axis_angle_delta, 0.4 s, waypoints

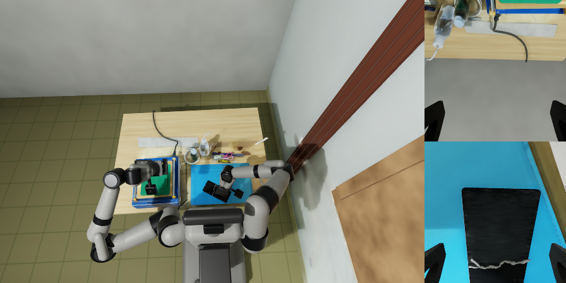R 250 -73 55, -1 1 -100, -89 46 1, 89. L 276 248 444, 57 -4 -82, 0 100 -5, 89. Camera -115 8 1382, 47 -1 -88, -3 -100 0

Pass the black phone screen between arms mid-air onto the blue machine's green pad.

right position: -0.4 0.0 -4.2; rotation: 0.07 -0.02 -1.00 1.1; gripper: 9.0
